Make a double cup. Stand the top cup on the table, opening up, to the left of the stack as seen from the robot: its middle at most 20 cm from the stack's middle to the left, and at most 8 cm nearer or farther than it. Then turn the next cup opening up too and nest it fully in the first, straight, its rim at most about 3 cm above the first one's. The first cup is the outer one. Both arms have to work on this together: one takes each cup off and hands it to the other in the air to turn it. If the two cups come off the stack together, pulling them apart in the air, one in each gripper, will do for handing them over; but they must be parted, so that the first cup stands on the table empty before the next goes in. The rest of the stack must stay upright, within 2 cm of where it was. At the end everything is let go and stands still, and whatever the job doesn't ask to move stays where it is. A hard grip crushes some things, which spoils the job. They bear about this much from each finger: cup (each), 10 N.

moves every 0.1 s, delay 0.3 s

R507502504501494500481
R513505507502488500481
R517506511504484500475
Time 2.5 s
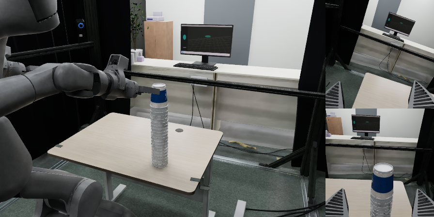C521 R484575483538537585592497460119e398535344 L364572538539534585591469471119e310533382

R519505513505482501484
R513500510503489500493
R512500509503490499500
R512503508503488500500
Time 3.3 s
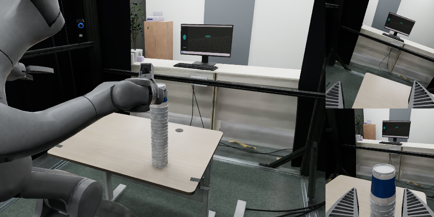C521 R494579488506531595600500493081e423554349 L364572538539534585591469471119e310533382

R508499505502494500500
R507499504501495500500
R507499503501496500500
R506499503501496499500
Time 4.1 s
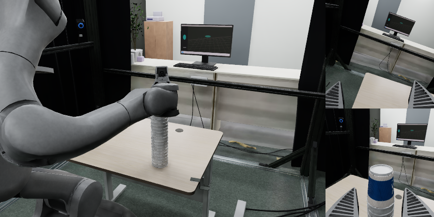C521 R498581491492528596600500508081e438559354 L364572538539534585591469471119e310533382

R501497501
R501497501
R501498501
hold
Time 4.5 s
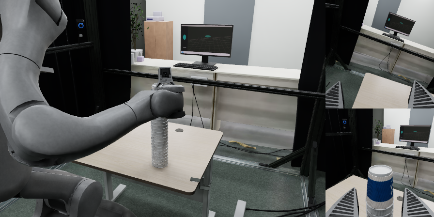C521 R499581492489527596599500511081e441560355 L364572538539534585591469471119e310533382

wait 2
R498503514500500500492
R497506527500500500492
R497507523
R499506519
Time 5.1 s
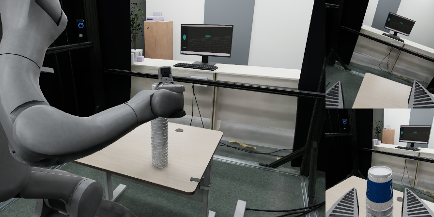C521 R499580493489527596599500511079e441560356 L364572538539534585591469471119e310533382

R498508519
R499507517
R499506514
R499506512
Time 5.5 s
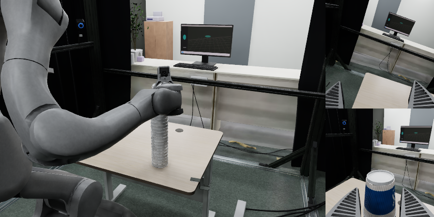C521 R498582502489526596599500511073e444563361 L364572538539534585591469471119e310533382

R499506509
R499506507
R499506506
R499505506
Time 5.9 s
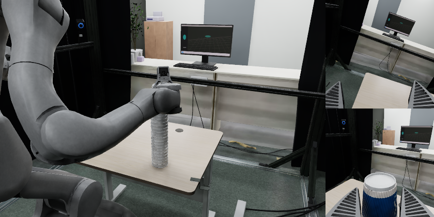C521 R498583507489526596599500511073e446564364 L364572538539534585591469471119e310533382

R499505506
R499506506
R499505504
R500504502
